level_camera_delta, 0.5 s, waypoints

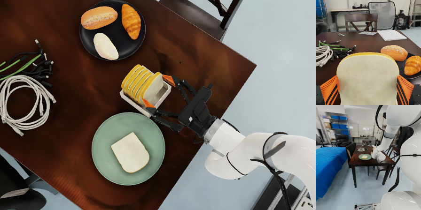R -25 1280 385, -79 9 61, 61 0 79, 97. Camera 1429, 0 97 25, 100 0 0

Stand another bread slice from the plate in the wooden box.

R498540502500500500498
